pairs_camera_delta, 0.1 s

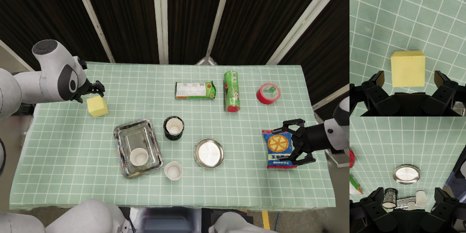R 359 101 659, -58 30 75, 0 93 -38, 85. L -372 -83 845, 0 36 93, 95 -29 11, 85. Camera 876, 1 -36 -93

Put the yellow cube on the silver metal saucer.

R: position x=-2 y=+0 z=-2 rotation rx=+0.6 ry=+0.0 rz=+0.0 grip=+1 | L: position x=+0 y=+4 z=-3 rotation rx=-0.2 ry=-0.2 rz=+0.1 grip=+1
